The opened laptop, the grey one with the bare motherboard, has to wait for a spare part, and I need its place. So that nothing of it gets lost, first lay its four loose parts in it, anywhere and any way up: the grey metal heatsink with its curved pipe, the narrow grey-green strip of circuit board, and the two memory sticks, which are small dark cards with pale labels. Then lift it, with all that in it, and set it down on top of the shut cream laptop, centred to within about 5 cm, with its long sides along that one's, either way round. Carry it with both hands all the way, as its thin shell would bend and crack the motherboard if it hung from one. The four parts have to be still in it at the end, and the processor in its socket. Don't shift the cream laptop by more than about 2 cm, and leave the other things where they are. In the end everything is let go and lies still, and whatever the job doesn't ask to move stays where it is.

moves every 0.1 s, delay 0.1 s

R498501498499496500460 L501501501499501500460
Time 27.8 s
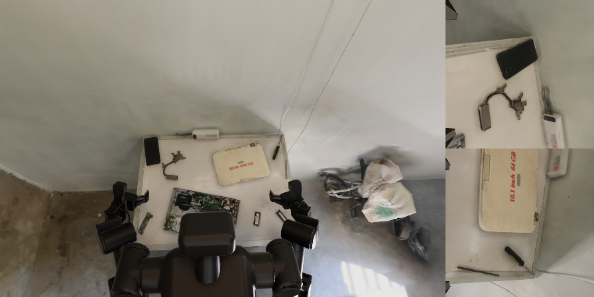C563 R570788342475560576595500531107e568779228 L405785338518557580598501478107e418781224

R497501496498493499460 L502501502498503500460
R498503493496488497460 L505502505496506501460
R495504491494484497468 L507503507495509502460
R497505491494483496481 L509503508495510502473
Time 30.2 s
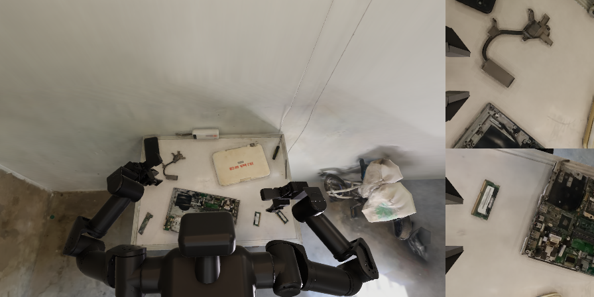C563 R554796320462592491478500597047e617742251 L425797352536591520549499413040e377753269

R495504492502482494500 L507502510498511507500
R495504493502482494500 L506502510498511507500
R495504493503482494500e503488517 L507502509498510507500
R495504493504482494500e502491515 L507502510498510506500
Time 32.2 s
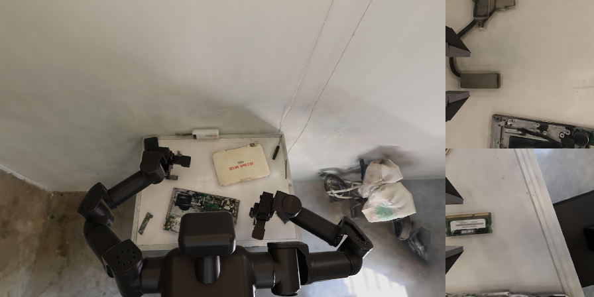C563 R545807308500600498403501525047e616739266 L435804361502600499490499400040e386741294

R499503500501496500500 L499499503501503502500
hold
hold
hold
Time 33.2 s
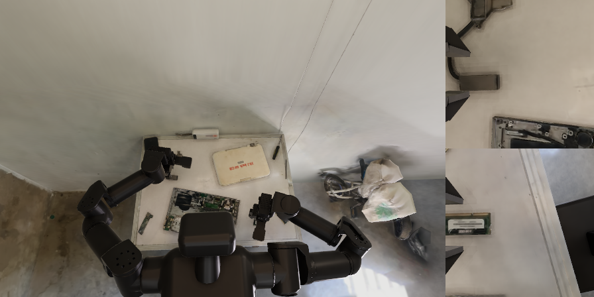C563 R545808308500600499402501522047e616740266 L435805362500600500489500401040e386739295

R500504499 L501506498
R500504499 L501506498500499500500
R500503498e501496502 L501506498e500497501
R500503499e502495502 L500506498e499497502
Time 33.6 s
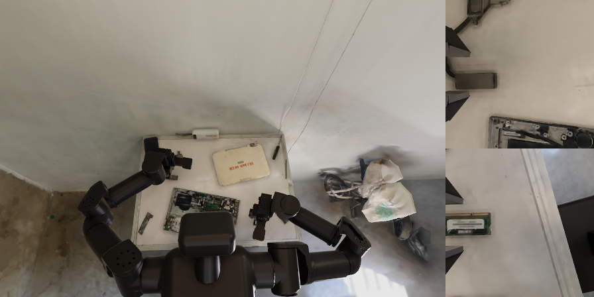C563 R545810308500600499402500522047e616741266 L436807361501600500489500401040e386740295

R501503501 L499503499
R501503501 L499503498500498500500
R501502500 L500504498
R501503500 L501505497
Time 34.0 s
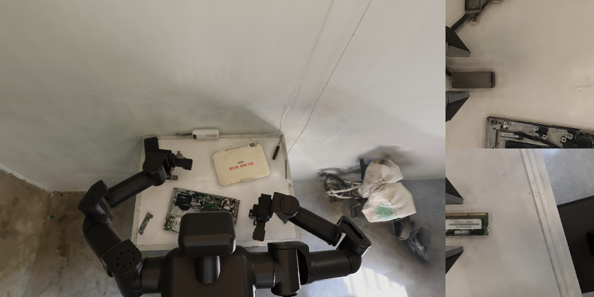C563 R545811308500600499402500522047e616740267 L435808361500600500490500400040e386740295

R501504500500499500500 L501506497
R500504499 L501507497
R500503499 L501506497
R500503499 L501505498500499500500
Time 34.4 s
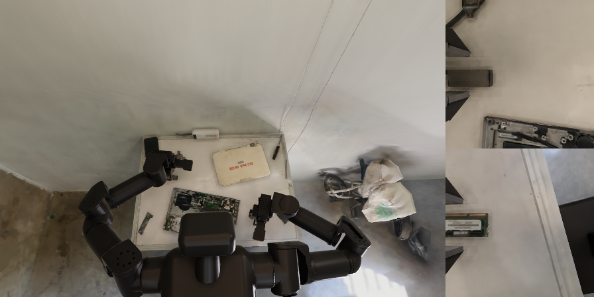C563 R546812309500600499402500521047e616740267 L436810360501600500491500400040e386740295

R500503499 L501506498
R500504499 L501506497
R500504499 L500506497
R500504498 L500506498500499501500
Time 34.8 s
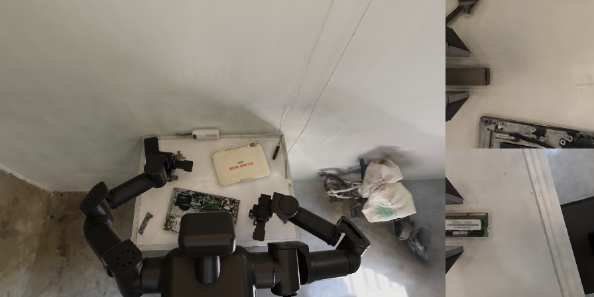C563 R546813309500600500402500521047e615741267 L436812359501600500492500400040e387741295

R500504498 L500506498
R500504498 L501506499
R500503499 L499506499
R500504498 L499506499
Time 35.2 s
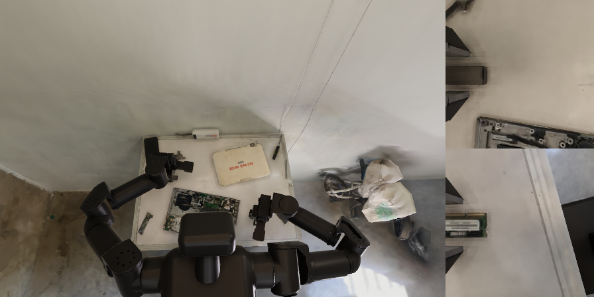C563 R546814309500600500402500521047e615741267 L436813359500600500492500400040e387742295

R500504498 L500506499
R500504498 L500507499
R500504499 L500506499
R500504498 L500504499
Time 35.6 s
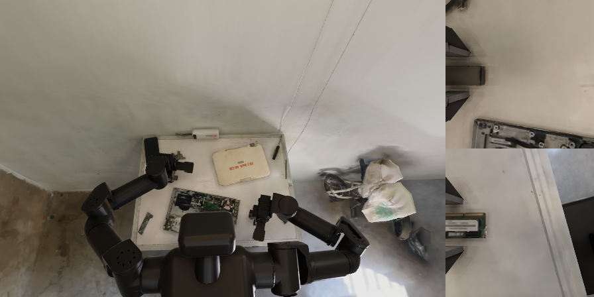C563 R546815309500600500402500521047e615741266 L436815359500600500493500400040e387743295

R499504498 L500502499
R499505498
R500505498
R500504498e501498502
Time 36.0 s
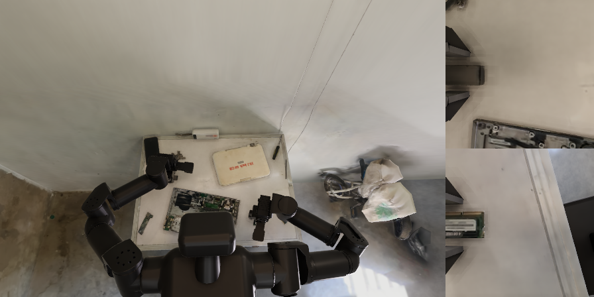C563 R546817309500600500402500521047e615742267 L436816359500600500493500400040e388743295

R500503498
R500500500
hold
hold
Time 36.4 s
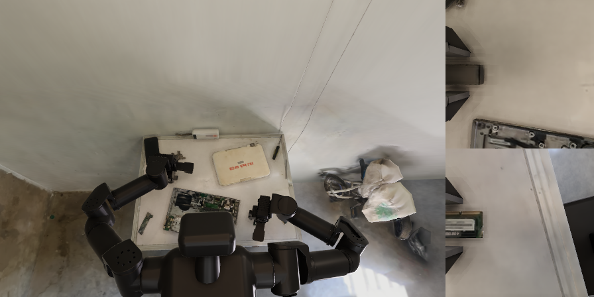C563 R546817309500600500402500521047e615742267 L436816359500600500492500400040e388743294

hold
R500499500500500500495 L500500500500500500495
R500498500500500500495 L500501500500500500495
R500499500500500500490 L500501500500500500490
R500499500500500500490 L500501500500500500490
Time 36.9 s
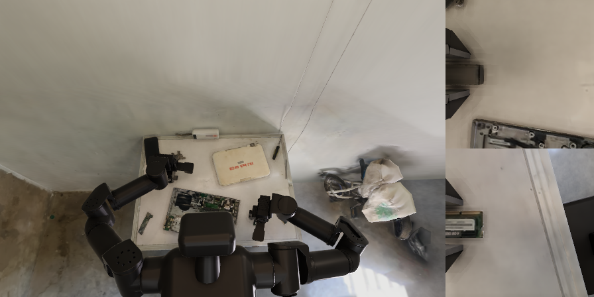C563 R546817309500600499402500521042e615742267 L436816359500600500492500400033e388743294

R500499500500500500490 L500500500500500500490
R500500500500500500490 L500500500500500500490
R500500500500500500490 L500500500500500500490
R500500500500500500490 L500500500500500500490
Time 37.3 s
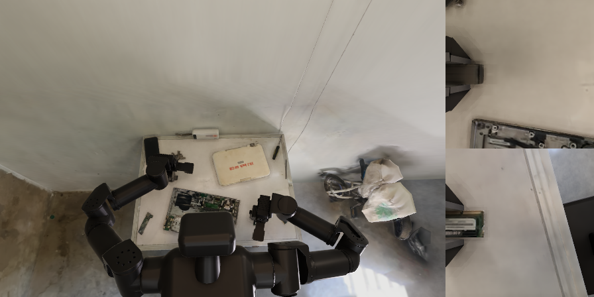C563 R545816309500600499402500521030e615742267 L436816359500600500492500400023e388743294

R500501499500500500490 L500500500500500500495
R500501499500500500490 L500500500500500500495
R500501499500500500495 L500500500500500500495
R500496499500500500472 L500493500500500500478
